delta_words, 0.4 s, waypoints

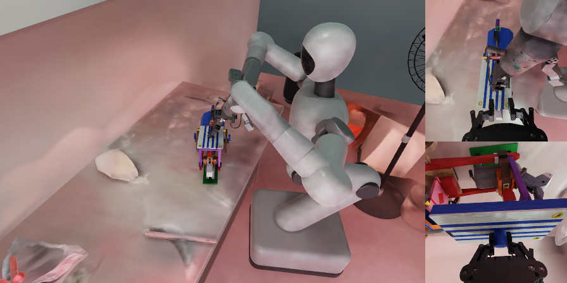R -9 763 919, -51 86 -7, -4 -10 -99, 20. L 40 619 841, -17 75 64, 98 19 4, 24. Camera 1016, 0 66 75, 100 0 0

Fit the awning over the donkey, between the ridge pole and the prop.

R right 1 down 1 away 1 tipaway 0 close 20 L right 0 tipaway 0 close 1
